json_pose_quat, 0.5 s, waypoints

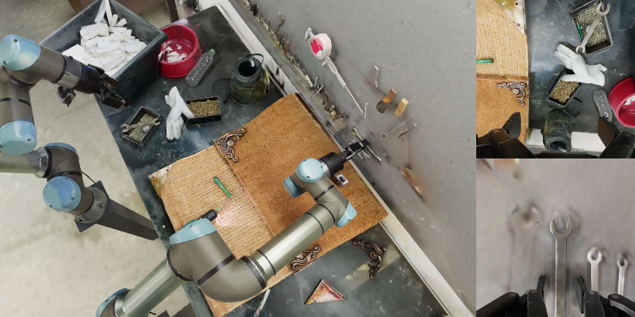R 994 -150 262, 100 -6 1, 1 -2 -100, 37. L 370 386 438, 48 -2 -88, -1 100 -2, 88. Camera 392 -245 1210, 19 30 -93, 84 -55 0
{"right": {"position": [0.994, -0.150, 0.262], "rotation": [0.483, -0.488, 0.506, -0.522], "gripper": 0.037}, "left": {"position": [0.370, 0.386, 0.438], "rotation": [0.246, -0.006, 0.969, -0.011], "gripper": 0.088}}

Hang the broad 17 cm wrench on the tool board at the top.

{"right": {"position": [0.975, -0.149, 0.268]}, "left": {"position": [0.347, 0.482, 0.495], "rotation": [0.245, -0.006, 0.969, -0.011]}}
